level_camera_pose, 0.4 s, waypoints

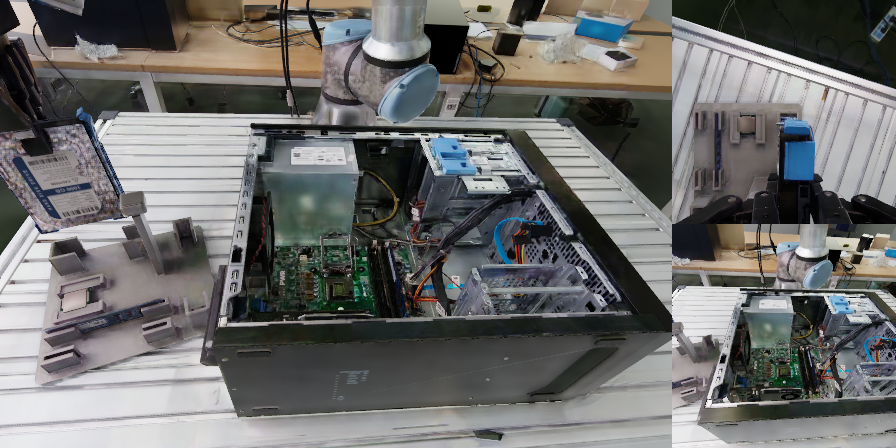R -324 247 365, 0 100 0, -39 0 92, 27. Camera 468, 4 71 71, 100 -6 0
R419562341500600500461500592027

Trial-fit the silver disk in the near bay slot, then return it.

R419533341500600500462500592000
